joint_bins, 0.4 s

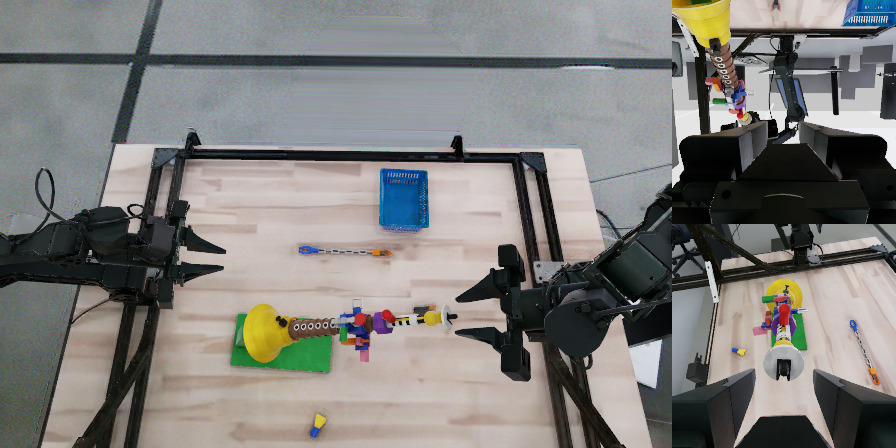R joints 39 69 79 -56 32 -145, -120 -165 331, 4 80 -60, 99 -12 -9, 48. L joints 1 14 26 -26 1 0, -4 238 250, -1 -97 -24, 100 -1 0, 26. Camera -296 25 1045, 42 0 -91, 1 -100 0

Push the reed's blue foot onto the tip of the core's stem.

140 126 140 109 136 138 158 128 128 128 128 128 128 89
